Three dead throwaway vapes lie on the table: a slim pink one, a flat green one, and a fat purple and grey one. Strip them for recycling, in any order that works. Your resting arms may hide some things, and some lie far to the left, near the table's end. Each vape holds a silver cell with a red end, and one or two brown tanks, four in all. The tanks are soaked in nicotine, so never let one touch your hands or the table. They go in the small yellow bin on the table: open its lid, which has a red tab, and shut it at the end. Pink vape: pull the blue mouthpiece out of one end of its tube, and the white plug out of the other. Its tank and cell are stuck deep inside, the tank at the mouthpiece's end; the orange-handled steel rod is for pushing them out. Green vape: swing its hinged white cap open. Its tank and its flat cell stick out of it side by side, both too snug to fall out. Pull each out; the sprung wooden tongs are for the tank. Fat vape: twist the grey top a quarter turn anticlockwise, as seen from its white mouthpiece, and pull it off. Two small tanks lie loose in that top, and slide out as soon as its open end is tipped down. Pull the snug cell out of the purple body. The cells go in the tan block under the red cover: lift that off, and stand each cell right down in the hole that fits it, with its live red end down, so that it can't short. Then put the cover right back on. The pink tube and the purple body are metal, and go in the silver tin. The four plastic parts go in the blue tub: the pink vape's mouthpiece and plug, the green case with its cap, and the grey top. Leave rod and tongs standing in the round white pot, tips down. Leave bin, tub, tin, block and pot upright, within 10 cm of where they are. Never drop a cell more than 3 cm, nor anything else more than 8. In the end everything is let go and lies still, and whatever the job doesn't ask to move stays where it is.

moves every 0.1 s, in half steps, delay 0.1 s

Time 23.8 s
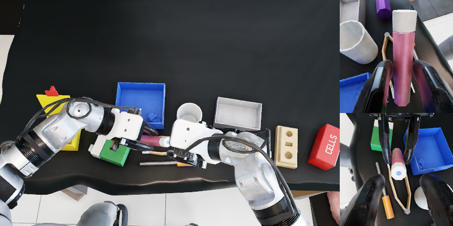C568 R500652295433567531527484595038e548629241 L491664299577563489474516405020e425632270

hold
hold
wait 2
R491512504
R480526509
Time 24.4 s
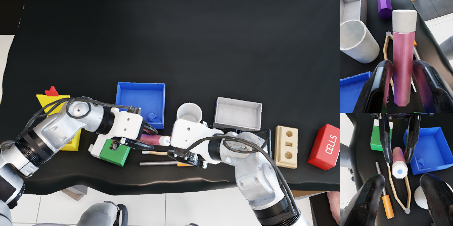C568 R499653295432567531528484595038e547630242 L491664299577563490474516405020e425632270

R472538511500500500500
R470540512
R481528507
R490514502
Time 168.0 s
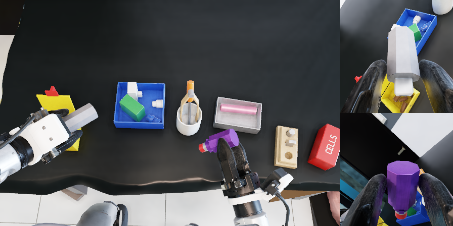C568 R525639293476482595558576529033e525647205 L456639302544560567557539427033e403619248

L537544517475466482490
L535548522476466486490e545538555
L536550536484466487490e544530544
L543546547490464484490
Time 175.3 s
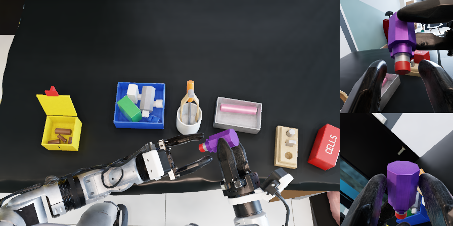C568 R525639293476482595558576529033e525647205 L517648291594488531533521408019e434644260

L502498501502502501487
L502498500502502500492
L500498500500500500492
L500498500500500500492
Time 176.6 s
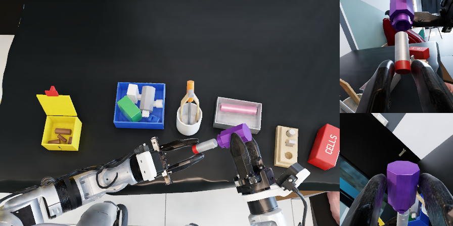C568 R532634294474482595558576530033e531646208 L513650291595488530532522408017e432644259

R542526553476516504490 L484504504508494500490
R537536555474516503490 L487504505508494500490
R532546554468516504490 L487504505508494500490
R533552558464518503490 L485502508510494499490
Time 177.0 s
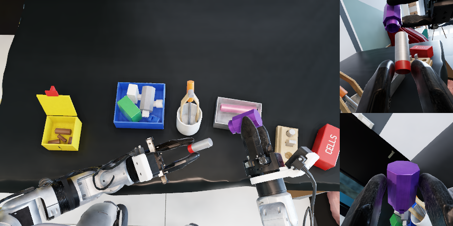C568 R538639305484498599558580512033e535646216 L511651292593486533536527411017e432644258

R525540543472514503490 L489502505508494500490
R525544541468514504490 L487502507508494500490
R526548545464518503490 L486502510508494500490
R526552547460520504490 L485500512510492499490
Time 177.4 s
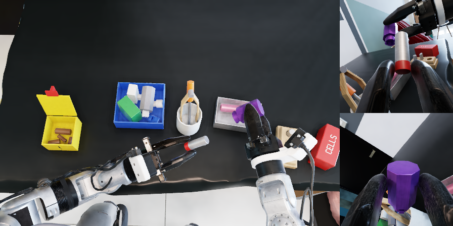C568 R542645312491514599557582493033e536646224 L510651293592484535538531413017e431644258

R525554541458522505490 L485498512513492501490
R519552534456520505490 L485498512513492501490
R516550529456520505490 L485498514513492501490
R514548521456516507490 L486496516510492499490
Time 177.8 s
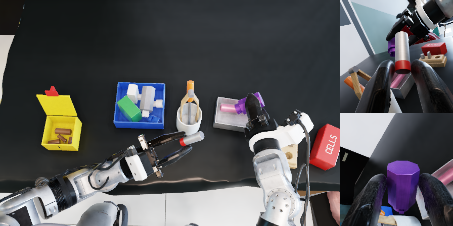C568 R545655320503542591552577463033e536644235 L507650296590482539543538418017e431644258

R511544518456514507490 L486496516510492499490
R507540513455512509490 L486492518512492499490
R504538509455512509490 L486492518513492501490
R503534503455512509490 L487492520513492501490
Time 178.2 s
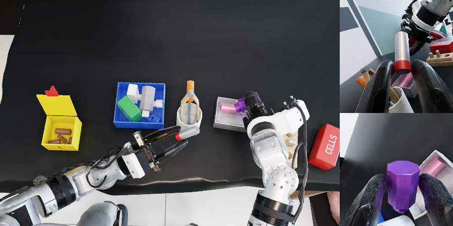C568 R546662322507564576544567440033e535640244 L505649299589479541546543423017e431643259

R500530502455512509490 L487492520513490501490
R500526500455510511490 L488490519512490499490
R500524498455510511490 L488490519512492499490
R499530496463508507490 L489490521512492499490
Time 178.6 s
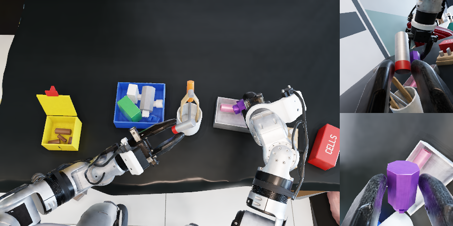C568 R546666322507581559536553423033e535636251 L503648302587476544550548428017e431643259

R499538496468508506490 L489488521512492499490
R501544498482506502490 L490490517510492499490
R502542500491502498490 L491492515508494500490
R503532503 L493494512506494499490
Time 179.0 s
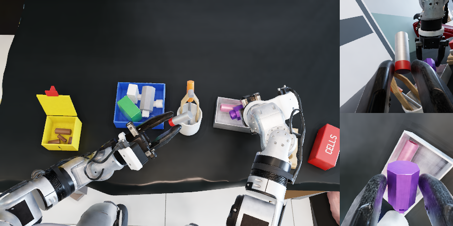C568 R545674321505588547531543416033e534632255 L502646305585473546553552433017e431643261

R503524503 L492494510506496499490
R503512505 L494496508
R502498508 L494494510506496500490
R504494507 L493494514506494500490
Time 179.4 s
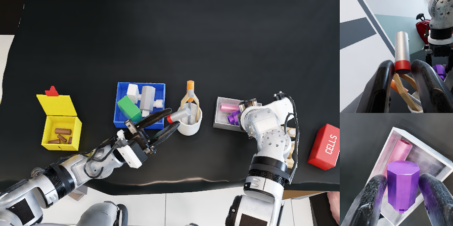C568 R545678321505588547532543415033e534632256 L501645306584472547554553435017e432642261

R502490508 L493492514508494500490
R503490505500500498514 L492494517508492500490
R503490505500500498509 L491494515508494500490
R503492505500500498505 L491492515508494498490
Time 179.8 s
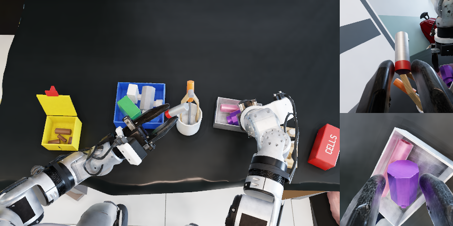C568 R545678321505588547532543416042e534632256 L500644308582470549557556440017e432642262

R502496501 L494494510504496499490
R502496501 L495496505
R502496501
R500496502
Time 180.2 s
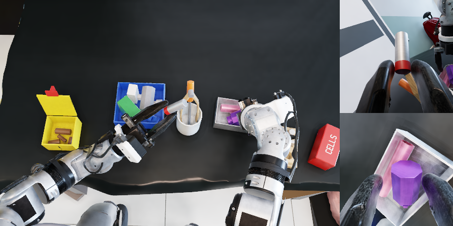C568 R545678321506588547532543415042e534631256 L500643309581469549558557441017e432642262

R500496502
R500496502
hold
hold
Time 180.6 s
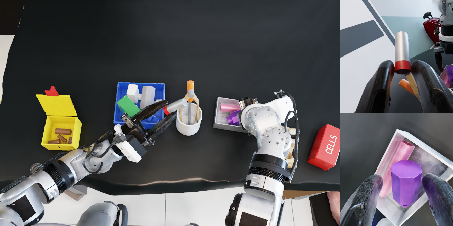C568 R546678321506588547532543415042e534631256 L499643310581468549558557442017e432642263

L496498507504496499490
L493494514508494500490
R503472489502498500500 L492492517511492501490
R506446476 L492490517512494499490
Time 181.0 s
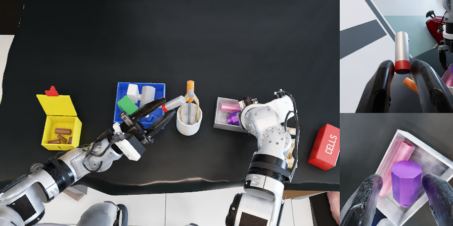C568 R546675320507588546533542415042e534632255 L498642312579466551560559446017e433641263

R505442478 L493492514508496500490
R498452490512490499500 L498496507
R493466498520480497500
R490472501528474495500
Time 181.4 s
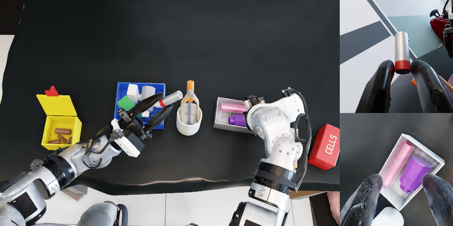C568 R547668318506585552538546420042e535635252 L497642313578465551561560448017e433641264

R485474506530470496500e503518479
R479476507532468496500e499518480
R482480502532470494500
R481482497530470495491
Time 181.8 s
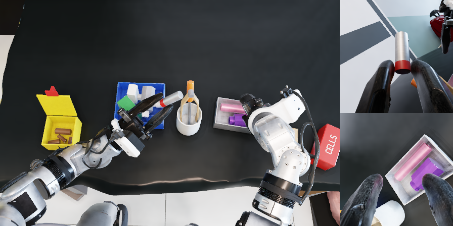C568 R543662319496572570555560442040e537637247 L498642313579465551560560448017e433641264

R479478497530470495491
R472480497530468495496
R468482496530468495500
R467480492530470495500
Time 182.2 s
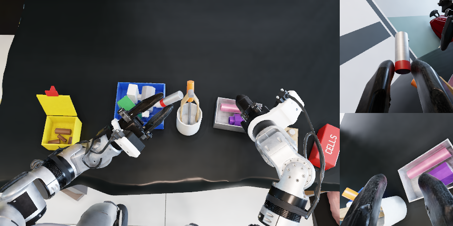C568 R539659319486559579566566463034e539639242 L498642313579465551560561448017e433641264

R465480490530470495500
R462478489528468497500
R462476489525466500500
R460474488523464502500
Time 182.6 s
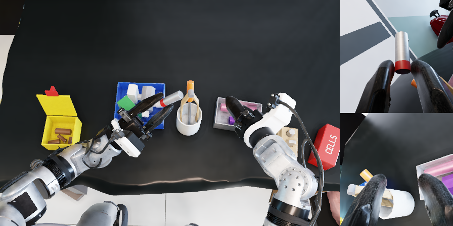C568 R532654318470545584573568489034e541639239 L498641313579465551560561448017e433641264

R459476484521464503500
R454476483519464503500
R454474483519464503500
R452468481520464505500
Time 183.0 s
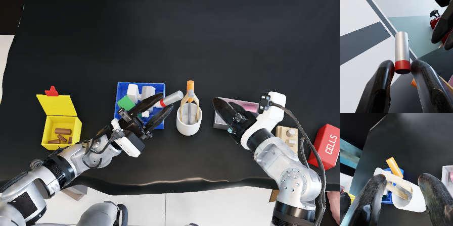C568 R523648315448533579571568519034e544637238 L498641313579465551560561448017e433641264

R450464482522464505500
R450462484519466503500
R455466487517470504500
R466472488513478503500
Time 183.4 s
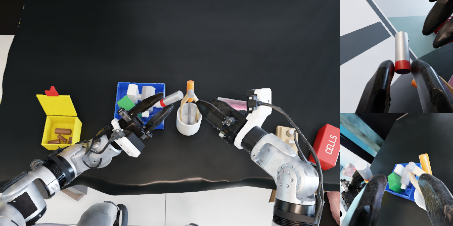C568 R513641313431523569563565542034e545635239 L498641313579465551560561448017e433641264

R475478490511484503500
R480480493509488504500
R484482496507490504500
R489484497505492503500
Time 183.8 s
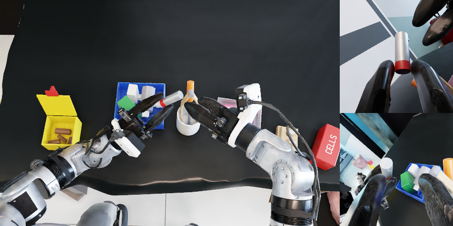C568 R509638311425519563559563550034e545634240 L498641313579465551560561448017e433641264

R493486498505494503500
R493488498505496503500
R495490497505496503500
R494488500505496503500
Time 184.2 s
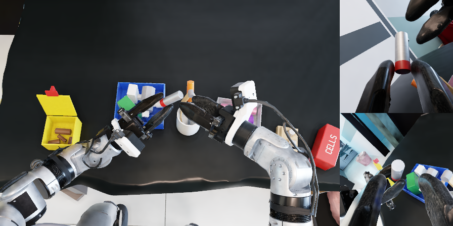C568 R506637310422518560556562555034e545634241 L498641313579465551560561448017e433641264

R498490500
R502494501
R504496501
R504496501
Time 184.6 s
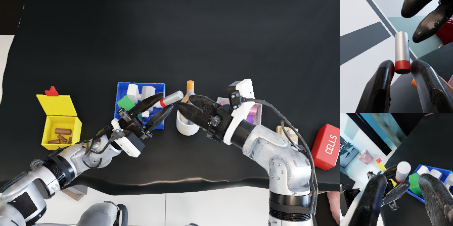C568 R505636310421517559555561557034e545634241 L498641313579465551560561448017e433641264

R504496501
R506498500
R504498501
hold
hold
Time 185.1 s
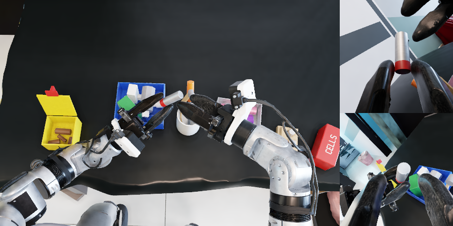C568 R506635310421516560555561557034e545634241 L498641313579465551560561448017e433641264

hold
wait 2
R490504509
R480508518
R473510523500498500500
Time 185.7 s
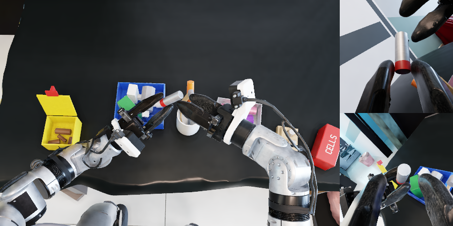C568 R503635312421515559554563556034e544634243 L498641313579465551560561448017e433641264

R473512523
R483510515
R491506506
R499502502501500498474
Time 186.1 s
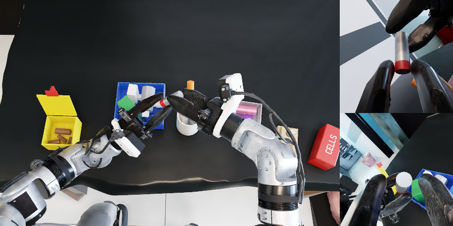C568 R501637314421515559554563556034e542635245 L498641313579465551560561448017e433641264

R499500502501500498474
R499500502501500498487
R498500500501500498493
R498500500501500498493
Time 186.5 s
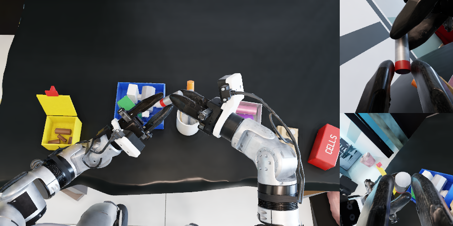C568 R501637314421515559554563556017e542635245 L498641313578465551561561448017e433641264

R498500500501500498492
L500500500500500500515
L500500500500500500515
L500500500500500500511
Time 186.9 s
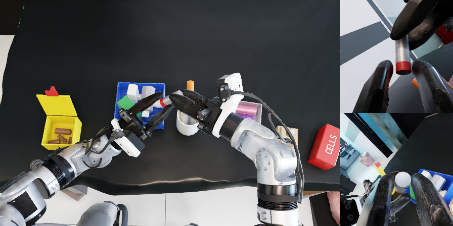C568 R501637315421516560555562556017e542635245 L498641313578465551561561449029e433641264

hold
hold
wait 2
R524486498499504496490 L475516490499498502500
R550474495498506490490 L452530481497496505500
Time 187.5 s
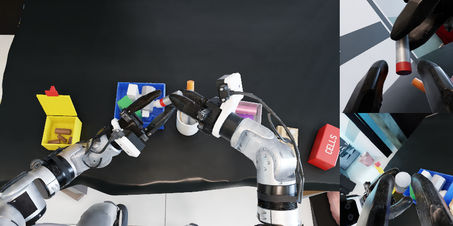C568 R501637314421516559555562556017e543634245 L496642313578466552560561449031e431641263

R557470496498508490490 L448530480495496503500
R561482489498512484490 L457518486490492509500
R570494482497516478490 L461514491484486517500
R564498484497516478490 L469508500484484517500
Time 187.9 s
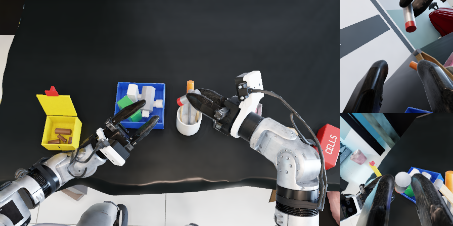C568 R514633312429527565567555550017e548629241 L487648310578476558558562448031e423640258

R564506484497514480490 L472502503483484515500
R572512482497516478490 L468504502482484517500
R576514481497516478490 L463506501482484517500
R576516481498516478490 L464504503482484517532
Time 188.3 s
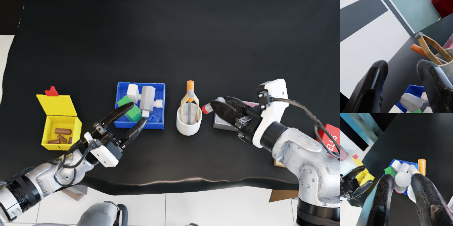C568 R524635309437536569576548544017e552626236 L482648310575489566556563447031e416637253

R578520480498516476490 L462506504482482517532
R582520481498518476490 L459506502482482517518
R582522481498516476490 L457504503482482517500
R584528481498516476490 L453502504480484519500
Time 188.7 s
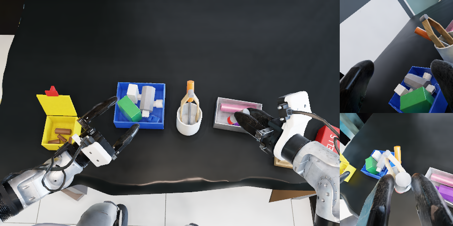C568 R538640304449547572586537536017e555623230 L474649310567506574554564445062e410632250

R586530480498516476490 L453502504480484519500
R586534480497516474490 L453502504480482519500e477474483
R586536482497516474490 L452504504480482519500e482474484
R584538483497516472490 L450502507482482519500
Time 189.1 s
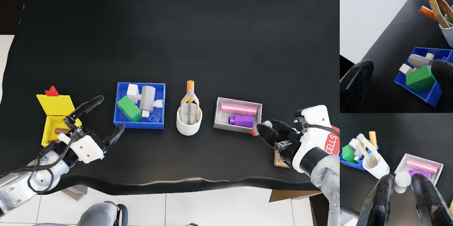C568 R550647301461554574592525529017e556622225 L466649311558522578552563443062e405626248

R582544483495516472490 L448502507483484521500
R582550483493516471490 L448502505481482521500
R579550484493516471490 L450502505480484519500
R574556483492516469490 L444504506479482522500
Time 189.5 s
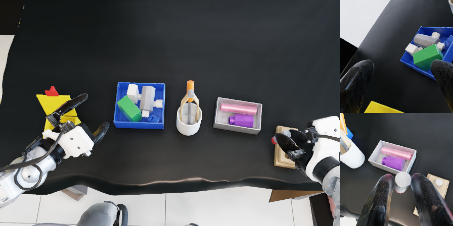C568 R561655298475562575597512522017e556622223 L458649312548538579550563440062e402620248

R573562486492518469490 L434506509476478527500
R553546489494514477490 L452504506482484519500
R537534491497508486490 L450506505480484519500
R523528492498504492490 L442504508477482524500
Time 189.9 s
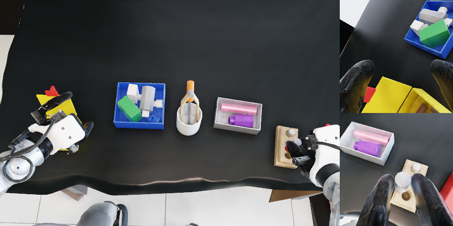C568 R567662298485565575599503517017e555624223 L451649312537550578548561437062e401615250

R519530493499504494490 L431506511473476532500
R517526494499504494490 L434508509472476530500
R516520492497504495490 L449512503481482521500
R516512492497504497490 L451514502481482521500
